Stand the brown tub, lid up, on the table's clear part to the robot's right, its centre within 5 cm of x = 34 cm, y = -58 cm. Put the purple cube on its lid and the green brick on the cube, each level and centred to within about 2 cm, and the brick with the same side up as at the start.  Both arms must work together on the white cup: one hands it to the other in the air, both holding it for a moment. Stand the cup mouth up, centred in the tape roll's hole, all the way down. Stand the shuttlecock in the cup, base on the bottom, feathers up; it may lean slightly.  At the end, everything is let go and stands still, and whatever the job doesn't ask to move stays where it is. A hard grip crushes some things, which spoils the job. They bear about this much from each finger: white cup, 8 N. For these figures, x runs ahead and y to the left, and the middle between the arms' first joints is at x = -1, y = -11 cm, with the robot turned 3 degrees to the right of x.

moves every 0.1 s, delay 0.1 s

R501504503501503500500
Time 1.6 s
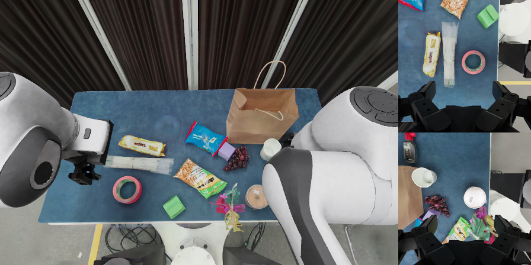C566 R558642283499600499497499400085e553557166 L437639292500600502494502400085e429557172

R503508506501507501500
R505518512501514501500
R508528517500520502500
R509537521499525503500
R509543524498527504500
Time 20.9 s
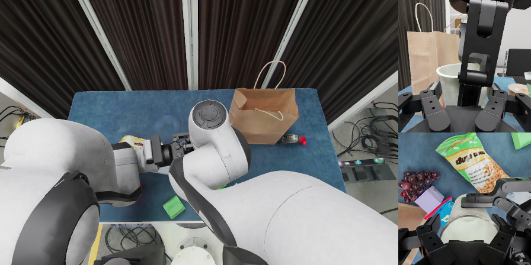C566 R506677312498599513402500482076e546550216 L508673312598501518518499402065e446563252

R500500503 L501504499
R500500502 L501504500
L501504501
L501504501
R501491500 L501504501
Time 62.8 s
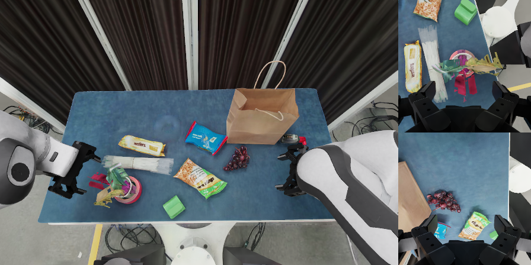C566 R561668288465593509479501402085e564552181 L423657285520598494471500404085e431554178

R464506493498490495500
R463507492498489495500
R462509491498489495500
R456510490498487495500
R465509492498490495500
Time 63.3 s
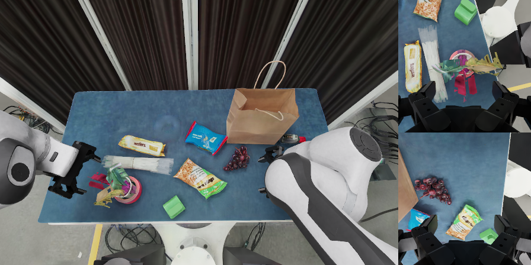C566 R546670286470595503492501400085e564552180 L423657285520598494471500404085e431554178

R463510491498490495500
R462512490499489495500
R457515488498487495500
R464514490498490496500
R462516490498490496500
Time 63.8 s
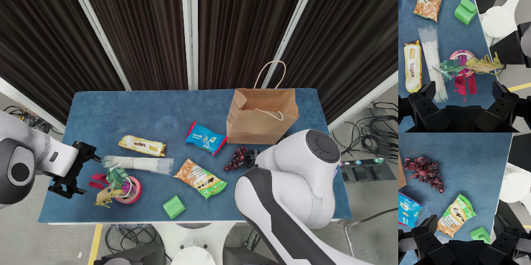C566 R533672283476597501505502400085e563551181 L423657285520598494471500404085e431554178

R461518490498489495500
R456521488497488495500e485492530
R463520491496490496500
R461523491496490496500
R459525491496490496500
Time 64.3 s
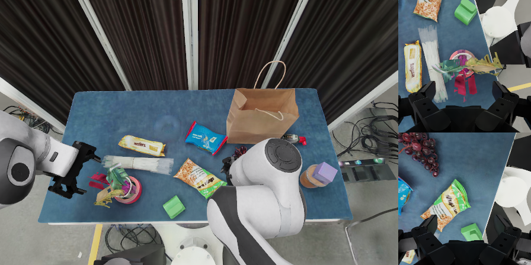C566 R521675279481598500518504402085e562551183 L423657285520598494471500404085e431554178

R453527489496489495500
R459523491496491496500
R456523491496490496500
R454523492496489496500
R449524492496488496500
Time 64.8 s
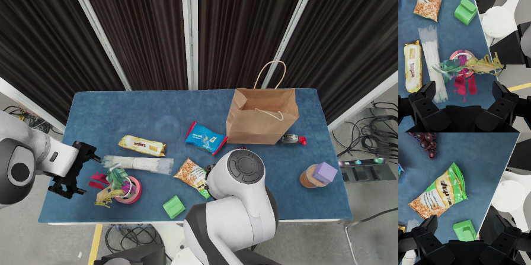C566 R509680275487599500530504405085e558550189 L423657285520598494471500404085e431554178

R456522494496491496500
R455524493496490496500
R454526492496489495500
R449528491497487494500
R457525493496490495500
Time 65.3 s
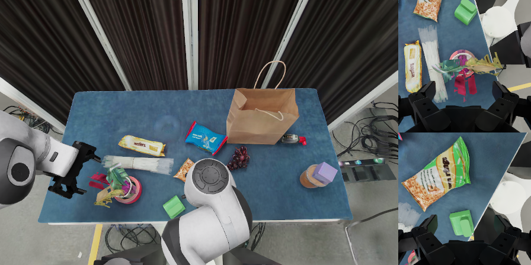C566 R496684272491600501541505409085e553549196 L423657285520598494471500404085e431554178

R459528492496490495500
R463529494496490495500
R466530494497490495500
R467529494497491496500
R470527494496492496500
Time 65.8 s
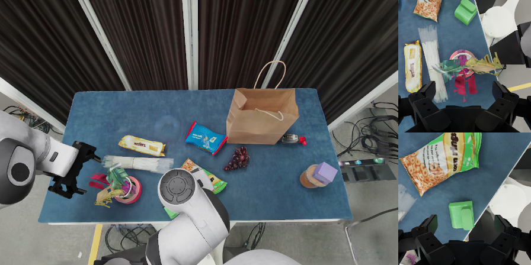C566 R486689269496600502551504414085e547549204 L423657285520598494471500404085e431554178

R475524495496494497500
R479522496496495497500
R481522497496495498500
R483522497496495497500
R483522496496495497500
